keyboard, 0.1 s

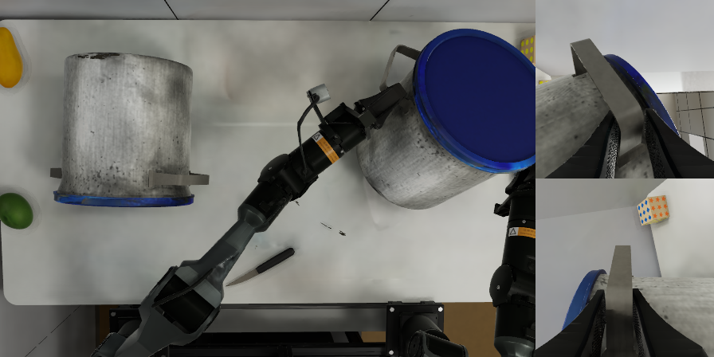R 467 849 -38, 32 42 85, -21 91 -37, 22. L 218 828 73, 79 -4 61, -5 -100 0, 22. Camera 1097, 2 100 -8, 100 -2 0

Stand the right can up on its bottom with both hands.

R> a4 f3 s9 l1 x22 L> a4 f3 s8 x5
